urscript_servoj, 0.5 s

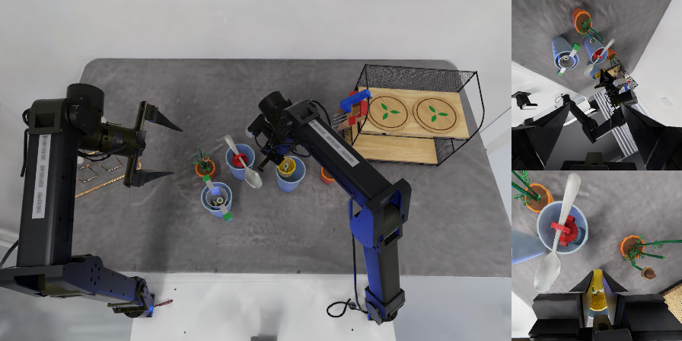R joints 34 122 116 -70 -3 -17, 383 -40 124, 13 17 -98, 78 -63 -1, 13. L joints 4 92 105 -93 50 -65, 299 189 308, 14 -75 -64, 88 -21 44, 90. Camera -7 2 887, 41 1 -91, 1 -100 -1
servoj([0.5934, 2.1209, 2.0176, -1.2204, -0.0470, -0.2907]) # right
rq_move(220) # right
servoj([0.0704, 1.5970, 1.8310, -1.6284, 0.8747, -1.1423]) # left
rq_move(12) # left

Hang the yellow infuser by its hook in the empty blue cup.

servoj([0.5932, 2.1140, 1.9768, -1.1807, -0.0472, -0.2907]) # right
rq_move(255) # right
rq_move(10) # left
